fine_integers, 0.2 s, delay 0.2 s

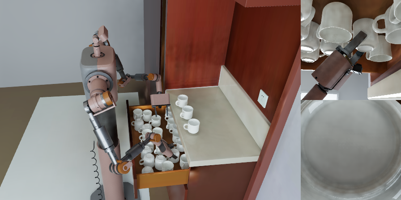R 461 -248 61, 63 14 -77, 20 -98 -1, 75. L 423 19 210, -1 -68 -73, 100 2 -3, 78. Camera 111 -1554 1440, 12 82 -56, 99 -14 0
46140,-24808,6143,-28665,-2917,-10380,7510,42333,1899,20954,17577,18173,-7233,7800

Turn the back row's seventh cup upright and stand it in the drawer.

46470,-24487,8426,-28548,-2926,-10503,4514,42343,1905,20964,17577,18178,-7229,7800
